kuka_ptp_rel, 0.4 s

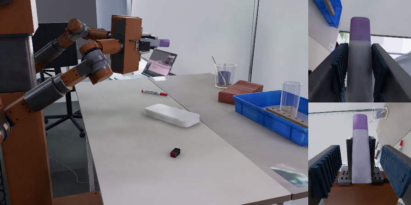R joints 94 -96 -76 -119 64 69 39, 420 -137 277, 70 71 -6, -9 0 -100, 44. L joints -74 -124 139 -118 7 44 -65, 456 -100 273, 70 -71 -6, 8 -1 100, 25. Camera 144 -1127 401, 28 91 -30, 96 -29 0

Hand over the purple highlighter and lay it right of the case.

R: PTP_REL {A1 -0.07, A2 -0.81, A3 -0.82, A4 0.28, A5 -0.96, A6 -0.58, A7 -0.30}
R: GRIP(43.0)
L: GRIP(14.3)
